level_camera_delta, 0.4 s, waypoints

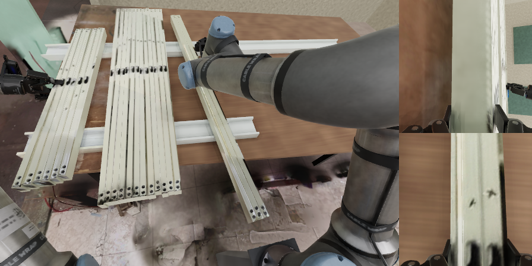R 76 590 645, -8 97 25, 96 0 28, 60. L -519 598 566, 88 33 35, 34 -94 4, 53. Camera 657, 9 84 53, 99 -10 0

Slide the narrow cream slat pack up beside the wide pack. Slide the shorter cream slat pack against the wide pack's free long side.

R498490502499500500460 L508498490500500500461
